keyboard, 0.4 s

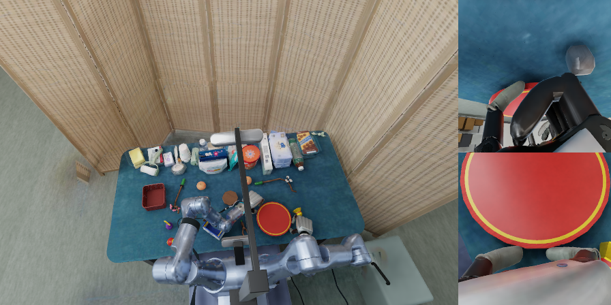R 315 1298 369, -50 84 22, 39 -1 92, 26, tips -9 93 118, -23 121 144, -32 80 99, -43 85 79, -59 88 69. L 142 1297 467, 48 83 -30, 58 -5 81, 26, tips 14 93 119, 34 122 143, 27 81 76, 46 85 70, 60 86 57. Camera 1324, -1 84 54, 100 2 0

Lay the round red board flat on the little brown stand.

R> a1 r4 x1 L> a1 r4 w1 x1
